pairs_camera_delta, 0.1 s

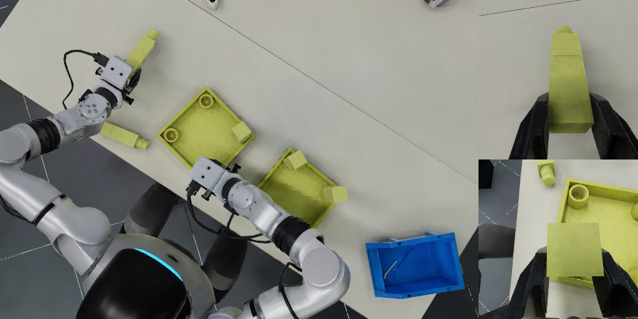R -77 21 946, -59 -34 73, 54 -84 5, 31. L -240 -204 990, 31 -69 65, 84 52 14, 31. Camera 1043, 0 -5 -100

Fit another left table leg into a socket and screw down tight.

R: position x=+0 y=+0 z=+0 rotation rx=-0.1 ry=+0.1 rz=+0.0 grip=-31 | L: position x=+23 y=+3 z=-13 rotation rx=-4.4 ry=-8.6 rz=+6.8 grip=-31
